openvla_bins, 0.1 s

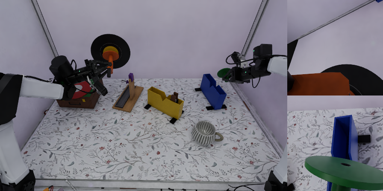R 420 -85 821, -40 12 91, 92 9 39, 24. L -148 -128 699, 93 -34 16, -3 37 93, 20. Camera 654, -2 -76 -65

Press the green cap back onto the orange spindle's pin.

119 131 121 121 126 131 0 128 128 128 128 128 128 0
